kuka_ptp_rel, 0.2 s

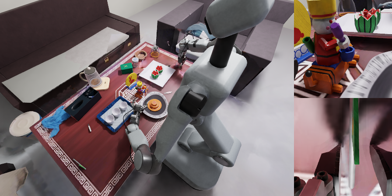R joints -37 28 -11 64 -38 10 -65, 402 -621 12, 4 -26 -97, 98 19 -1, 30. L joints 62 -43 14 -78 -40 -38 36, 390 99 108, 50 -86 -8, -87 -50 0, 96. Camera -49 535 1035, 36 -43 -83, -76 -65 0

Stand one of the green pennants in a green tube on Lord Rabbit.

R: PTP_REL {A1 0.10, A2 0.04, A3 0.01, A4 -0.18, A5 0.11, A6 0.13, A7 -0.10}
R: GRIP(30.0)
L: GRIP(96.6)
